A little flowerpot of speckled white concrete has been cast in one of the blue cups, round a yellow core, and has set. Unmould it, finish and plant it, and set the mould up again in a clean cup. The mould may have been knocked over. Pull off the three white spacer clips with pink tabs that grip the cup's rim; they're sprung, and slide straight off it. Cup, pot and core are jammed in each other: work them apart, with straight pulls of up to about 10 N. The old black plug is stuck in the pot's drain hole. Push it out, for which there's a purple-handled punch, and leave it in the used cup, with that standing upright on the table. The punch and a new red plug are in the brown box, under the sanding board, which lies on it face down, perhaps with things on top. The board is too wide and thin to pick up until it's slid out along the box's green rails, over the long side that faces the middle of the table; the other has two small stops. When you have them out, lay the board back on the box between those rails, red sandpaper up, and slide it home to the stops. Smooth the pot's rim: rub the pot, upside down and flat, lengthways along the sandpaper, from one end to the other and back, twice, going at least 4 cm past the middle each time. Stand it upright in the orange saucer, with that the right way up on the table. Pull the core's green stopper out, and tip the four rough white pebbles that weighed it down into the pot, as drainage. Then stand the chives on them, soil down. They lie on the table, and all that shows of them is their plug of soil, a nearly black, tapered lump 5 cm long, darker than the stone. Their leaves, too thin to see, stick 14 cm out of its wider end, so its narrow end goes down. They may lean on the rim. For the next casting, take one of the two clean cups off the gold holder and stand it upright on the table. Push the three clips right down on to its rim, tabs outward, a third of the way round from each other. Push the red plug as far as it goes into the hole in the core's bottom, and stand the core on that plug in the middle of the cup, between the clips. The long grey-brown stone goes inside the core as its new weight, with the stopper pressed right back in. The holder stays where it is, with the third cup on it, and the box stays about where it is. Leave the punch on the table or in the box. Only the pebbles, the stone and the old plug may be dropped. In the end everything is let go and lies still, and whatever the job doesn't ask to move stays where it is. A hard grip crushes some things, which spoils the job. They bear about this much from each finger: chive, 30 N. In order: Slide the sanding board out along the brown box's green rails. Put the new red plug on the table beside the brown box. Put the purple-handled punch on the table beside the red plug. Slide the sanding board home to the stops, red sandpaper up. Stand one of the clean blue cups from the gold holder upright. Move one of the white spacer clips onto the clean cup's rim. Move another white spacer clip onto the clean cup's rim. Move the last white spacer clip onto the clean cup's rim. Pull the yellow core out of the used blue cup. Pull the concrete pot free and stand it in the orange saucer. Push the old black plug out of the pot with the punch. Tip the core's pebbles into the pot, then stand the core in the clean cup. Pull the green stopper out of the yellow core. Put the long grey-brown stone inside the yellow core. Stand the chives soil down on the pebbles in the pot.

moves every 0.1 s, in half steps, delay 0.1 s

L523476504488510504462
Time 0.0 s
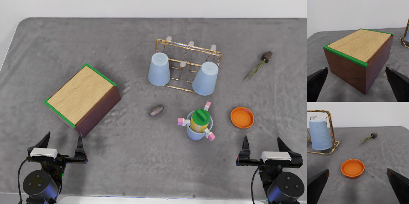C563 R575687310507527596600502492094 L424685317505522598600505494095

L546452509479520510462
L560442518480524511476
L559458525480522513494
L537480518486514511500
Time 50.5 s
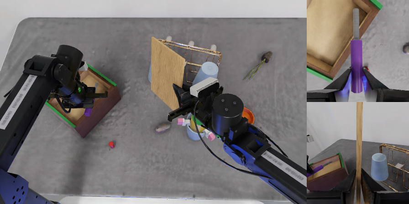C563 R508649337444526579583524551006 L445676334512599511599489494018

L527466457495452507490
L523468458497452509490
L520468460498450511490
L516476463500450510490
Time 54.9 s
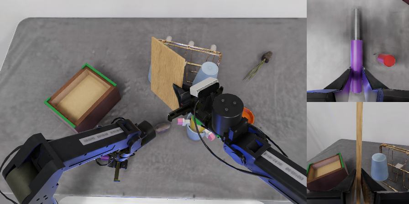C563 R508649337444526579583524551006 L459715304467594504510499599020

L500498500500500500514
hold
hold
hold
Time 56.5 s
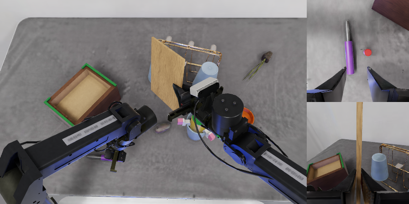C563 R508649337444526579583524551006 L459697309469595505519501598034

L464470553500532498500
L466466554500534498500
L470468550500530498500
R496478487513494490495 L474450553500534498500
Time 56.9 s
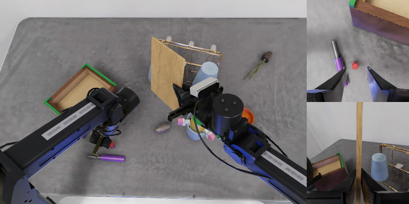C563 R508649337444526579583524551006 L451690319473596510538501593034

R491454473525490482495 L477430557500540498500
R493450469529488477495 L483426556500540498500
R496462474525490478495 L489434546498536498500
R498478478521492478495 L493444542495532497500
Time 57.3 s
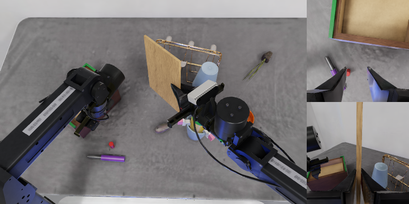C563 R506640332441520578580508559006 L448677329477596516555499584034

R495484472523490478495 L487456545495532497500
R494484466526488475495 L478462552498534498500
R496492474519492481495 L485476541498526498500
R493510471520490476495 L495490521500514498500
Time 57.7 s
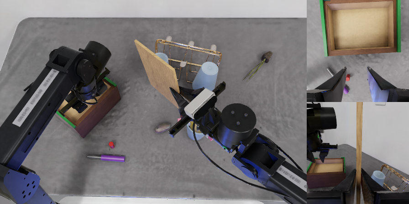C563 R505635326436515576575487565006 L443667339481596519571500571034

R490524463524488472495 L505502507500506498500
R483542458525484469495 L507504507
R481552459527482469495 L507502505
R480564465523482470495 L505502505
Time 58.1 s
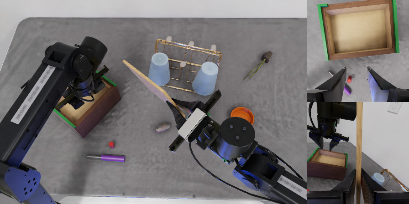C563 R502642318432516571563465569006 L443667338481596519572501569034

R481566469522484472495 L507504507
R482554475517486479495 L505504505
R480556477517486481495 L505502505
R478562477519484481495
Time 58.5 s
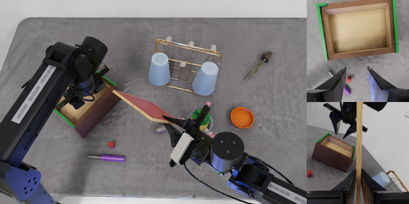C563 R498654313428519566550448569006 L444668339482597519572500569034

R478562477517484481495
R473558482519484479495
R467558487525484478495
R476542490519488483495
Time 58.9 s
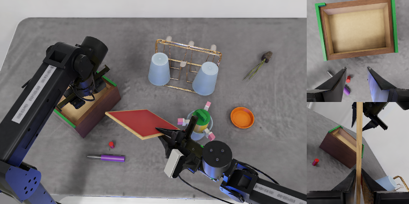C563 R493666310424523561534434567006 L444668339482597519572500569034

R469532499522488484495
R455530508530486483495
R440528520535486480495
R434512529538488484495
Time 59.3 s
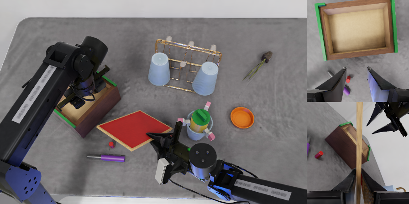C563 R487673311422524558521422560006 L444668339482597519572500569034

R453498524529492491495
R456496526525494492495
R447498535527496490495
R445502537527496490495
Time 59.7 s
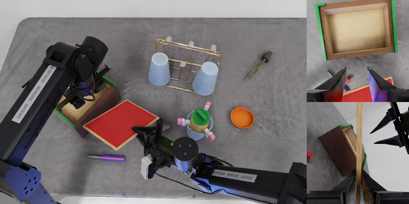C563 R476674317421519558512411545006 L444668339482597519572500569034

R446502539527498491495
R444502544527500493495
R445500548527502493495
R467502532519502495495
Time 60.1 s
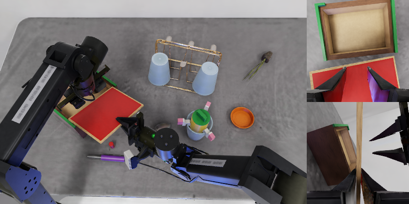C563 R463674326421512560506404527006 L444668339482597519572500569034

R467504534519502495495
R457506544521504494495
R450510551525506494495
R471510533515504495495
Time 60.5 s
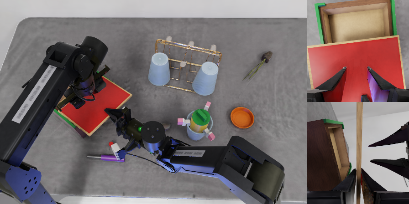C563 R454674334421505562503401512006 L444668339482597519572500569034

R477514530513504496495
R473518533513504496495
R473524531513504496495
R484522523510504496495
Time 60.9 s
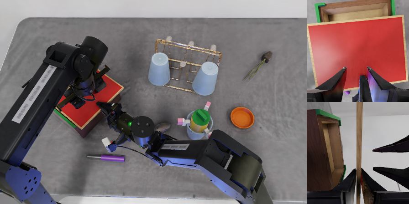C563 R448676339422501563501400503006 L444668339482597519572500569034

R492524515506504497495
R497526509
R501530506
R501528504
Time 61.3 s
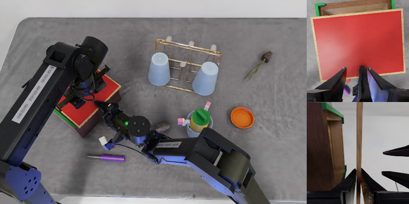C563 R447679341423500564500400500006 L444668339482597519572500569034

R501524504
R501524506500502500495
R501526506
R503522504
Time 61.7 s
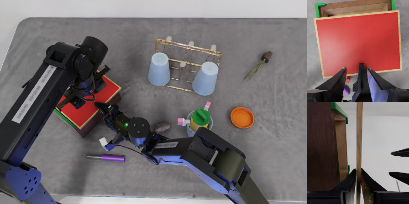C563 R447682341423499564501400499006 L444668339482597519572500569034

R503516504
R503512504
R503512504
R505512503
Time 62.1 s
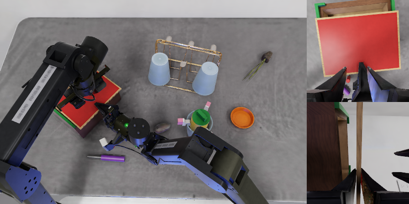C563 R446682341423499564501400499006 L444668339482597519572500569034

R504512501
R502510502
R502508500
R502506500
R502504500
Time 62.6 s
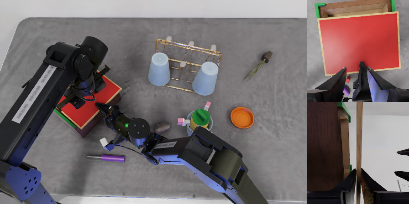C563 R447684341423499564501400499006 L444668339482597519572500569034

hold
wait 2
R498506500
R496512501502498500495
R496516501
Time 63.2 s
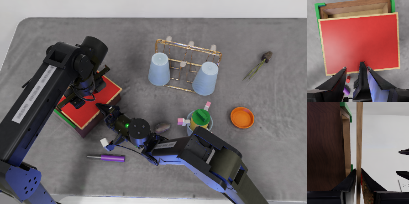C563 R447685341423500564500400500006 L444668339482597519572500569034

R496512501502496500495
R494506499
R494502499
R495500497
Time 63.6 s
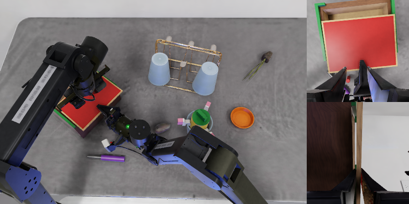C563 R447688342423500564500400500006 L444668339482597519572500569034

R495498497
R496498499
R496498499
R496498499
hold
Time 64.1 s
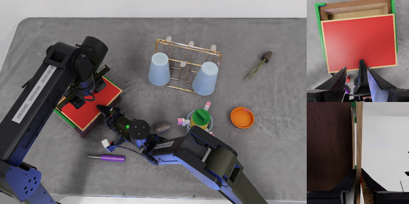C563 R447688342423499563500400499006 L444668339482597519572500569034

hold
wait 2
R500506498
R500510498498498498495
R500512498
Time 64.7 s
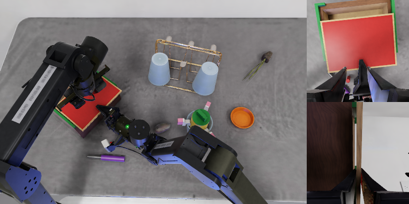C563 R446689342422500563500400499006 L444668339482597519572500569034

R500512498
R502510500
R500506500
R500504500
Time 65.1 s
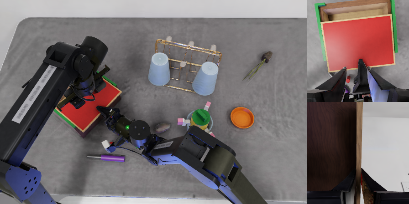C563 R446689341422500563500400499006 L444668339482597519572500569034

R502504500
R502504500
R502504500
R500504500
R500504500
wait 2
R500500500500500500525 L502504498496516499466
R500500500500500500525 L506508497492532499466
R500500500500500500518 L510510496492542499481
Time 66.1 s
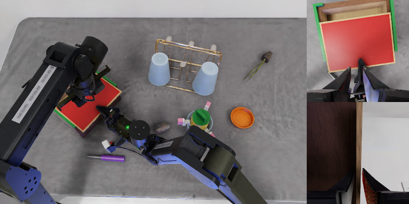C563 R446690341422500562500400500027 L445668339484597518578501563001

L510510496492544499500
R523502482 L510508496494544499500
R544504462 L508506497494544499500
R555492454 L510506496496544499500
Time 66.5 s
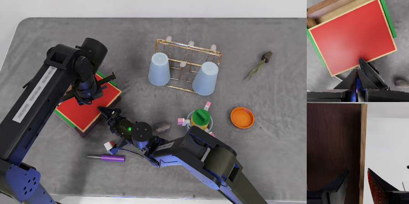C563 R451692338422502562498400501029 L447671338489598517592503540000

R555478452 L510506496496544499500
R535480468 L506502497498530498500
R534472472 L506500497498526498500
R545462466 L506502497498528498500
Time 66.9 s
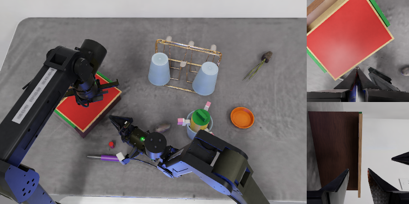C563 R458690331421501562499400500030 L448672338493598516598504521000

R545456464 L506502497498530498500
R546464462 L506502497497530496500
R554476459 L508502497499532496500
R551478463 L508502497500530498500
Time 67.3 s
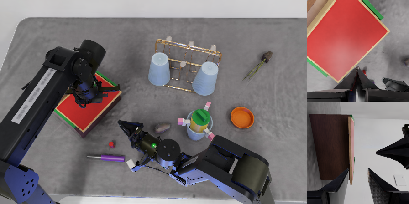C563 R467684324421501562499400500030 L449672337496599515600503504000

R547476466 L508500499500532498500
R543478466 L508500499499532496500
R538480471 L508502497499528496500
R522486484 L506500497500518498500
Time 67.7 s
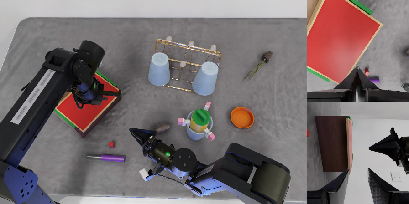C563 R476681317421500562500400500030 L450673337500599514599502485000

R509492494 L508500497502524498500
R504494499 L512500496501536496500
R502492500 L513502496501544496500
R502492500 L513502496501546496500
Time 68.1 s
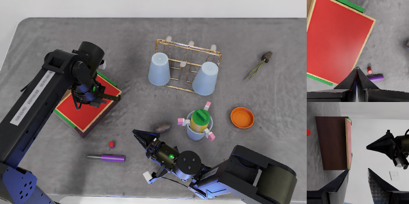C563 R478681315421500562500400500030 L451674337503599514594502466000

R502494500 L512504496501546496500
L512504498503546493500
L510510498503534495500
L508512499501520496500
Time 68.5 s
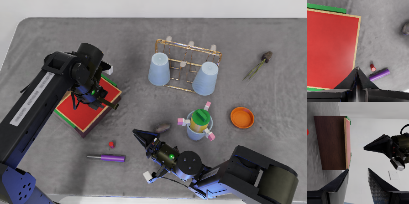C563 R478680315422499562500400499030 L452675336507599513584501445000

L508512499501514496500
L508512499501512496500
L508512499501510496500
L506510499501510496500
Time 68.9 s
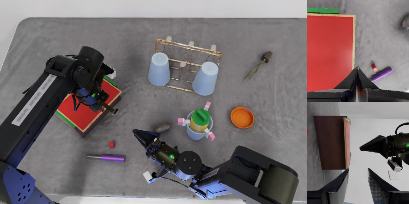C563 R478680315422499562500400499030 L452679336509599512578501438000

L506504499501506496500
L506498499501504496500
L504496499
L504496499
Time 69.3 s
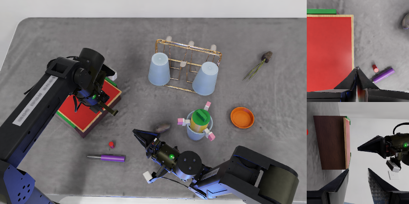C563 R478680315422499562500400499030 L453680336509599512577501436000

L504496499
L504496499
L504498499
hold
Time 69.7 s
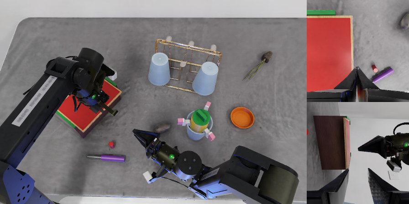C563 R478680315422499562500400499030 L453679336510599513577500436000

hold
hold
L500526500
L500552500
L502554502
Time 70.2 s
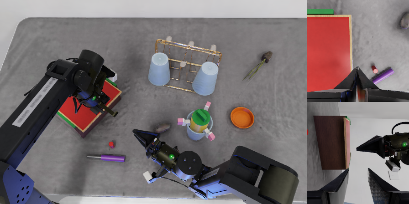C563 R478680315422499562500400499030 L453682335511599512576500435000

L503546506
L501526508
L497510509
L485502517
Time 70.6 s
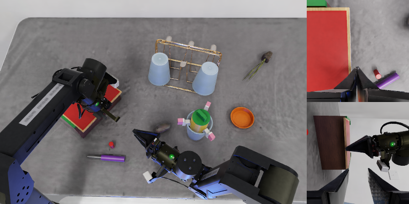C563 R478680315422499562500400499030 L453689336511599513576500435000

L475502522
L474502525
L475502520
L478502516
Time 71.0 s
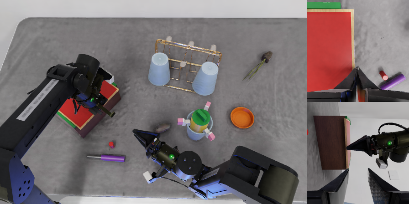C563 R478680315422499562500400499030 L449689340512598513577499436000

L485502509
L487504506
L487504508
L484504511
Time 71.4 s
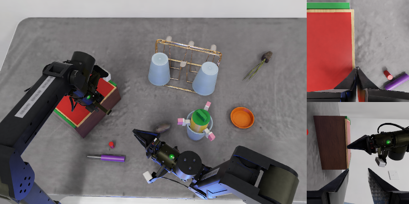C563 R478680315422499562500400499030 L447689342512598513576499435000

L484504511
L484504511
L487504508
L492502503
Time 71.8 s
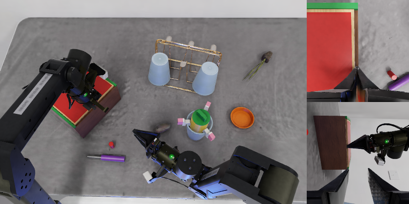C563 R478680315422499562500400499030 L445689343513598513576499435000

L494502501
L494504501
L494504501
L494504501
L496502501
L496502501
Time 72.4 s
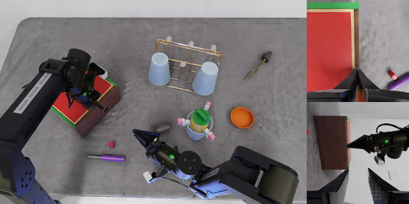C563 R478680315422499562500400499030 L445689343513598512576498435000

L496502503
L496502503
hold
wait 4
R511486518484506503540 L500480500
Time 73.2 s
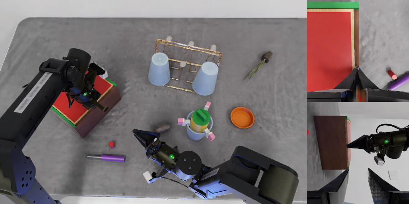C563 R478680315422499562500400499030 L445690343513598512576498435000

R523472539469510507540 L502460498
R534464547459514511536 L500436498
R537472542457516511517 L507426491499500494500
R542476536457516511507 L510450488497502492500
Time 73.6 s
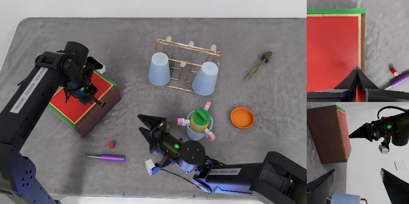C563 R483673322426506567506401515076 L443682345508599515577503436000

R546474535457518511500 L512482484495502493500
R550472530458518513500 L514496486495502493500
R553472528458518515500 L514496489497502492500
R553476526458520515500 L516496489497502492500
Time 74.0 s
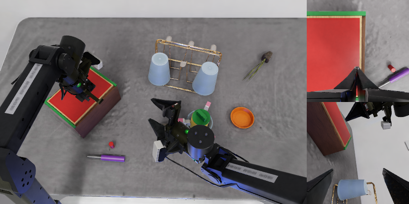C563 R494666329435520574518410540080 L442678345508599515577503436000

R551478524460520515500 L514496489497502492500
R549482524462522516500 L515496491497502494500
R549484524463522518500 L510498496
R545486527463522518500 L506498499
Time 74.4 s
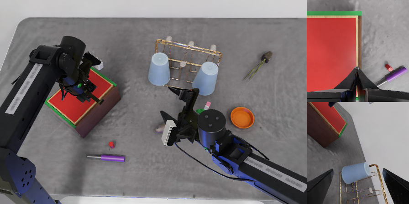C563 R503662334443530577531422554080 L443678344510599513576500436000

R541488528465524520500
R539494530467524520500
R538498532467524522500
R536502533469526521500
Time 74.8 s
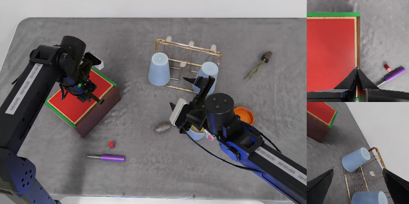C563 R513660340454542578551440562080 L444677344511599513576500435000

R534504531469526521500
R535506531471528521500
R538506532471528521500
R535508531471528523500
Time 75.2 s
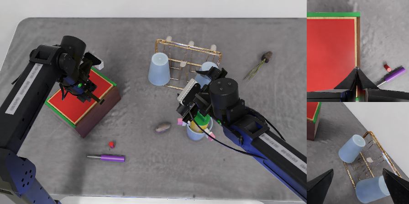C563 R521662347463552577568459560080 L444677344511599513576500435000

R535510531473530523500
R535512529475530522500
R537514528475532522500
R537514526475532522500
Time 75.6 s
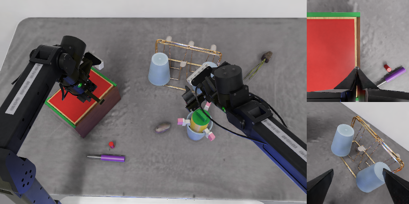C563 R529665352472560575584477550080 L444677344511599513576500435000

R537514526477532522500
R539516526477532522500
R539518526479534522500
R535520525481532519500
